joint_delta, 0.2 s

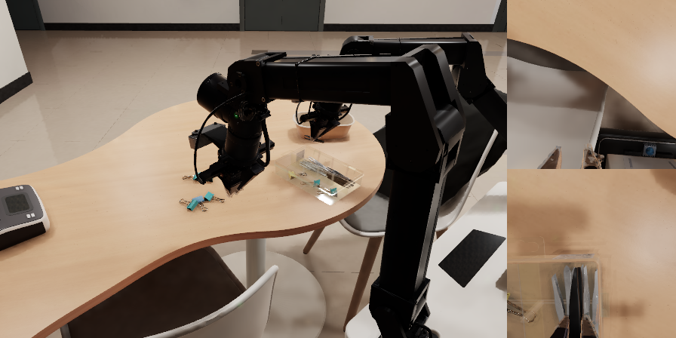R joints 34 137 134 -68 6 37, 461 -22 85, 30 9 -95, -7 -99 -11, 8. L joints 6 93 83 -63 1 5, 353 343 141, 25 1 -97, 4 -100 0, 14. Camera -119 709 565, 63 -56 -53, -66 -75 0

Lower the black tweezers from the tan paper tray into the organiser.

R518486447546490488492 L500500500500500500501
